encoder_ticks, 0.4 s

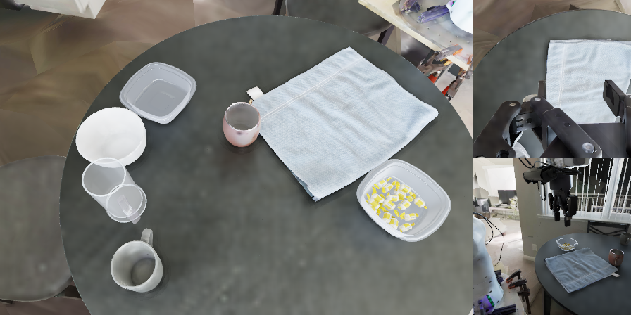R joints -10 -44 -18 -141 -9 104 -17, 300 -187 409, 12 0 -99, 8 100 1, 64. Camera 1140 153 763, -30 -35 -89, -74 67 -1
1929,1545,1844,444,1944,3227,1856,64

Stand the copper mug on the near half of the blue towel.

2003,1791,1831,512,2030,3416,1884,40
